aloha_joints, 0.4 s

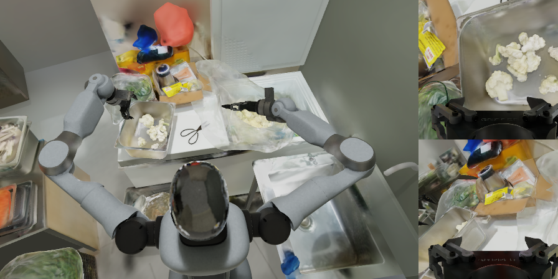R joints -121 -34 75 93 127 -23 -20, 615 -151 269, 52 74 -43, 53 -67 -51, 102. L joints 130 40 -92 -65 -24 -2 67, 672 328 214, 37 -22 -90, -88 21 -42, 101. Camera -195 -17 1185, 55 -2 -83, -7 -100 -2
[2.275, 0.705, -1.602, -1.142, -0.416, -0.026, 1.175, 0.99, -2.115, -0.585, 1.313, 1.624, 2.225, -0.395, -0.358, 1.00]

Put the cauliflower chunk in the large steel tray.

[2.267, 0.706, -1.604, -1.139, -0.417, -0.026, 1.181, 1.00, -2.115, -0.585, 1.313, 1.624, 2.225, -0.395, -0.358, 1.00]
